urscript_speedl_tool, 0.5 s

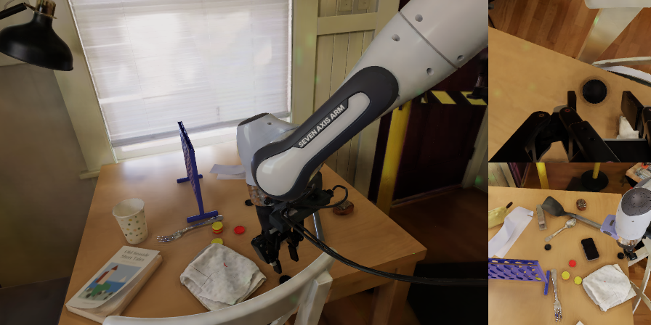R 61 534 500, 17 97 -18, -79 3 -61, 50. Camera 595, -3 47 88, 100 7 0

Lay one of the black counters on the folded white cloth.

speedl(in_tool([0.000, -0.004, 0.026, 0.00, 0.01, 0.00]), a=5)
rq_move(111)
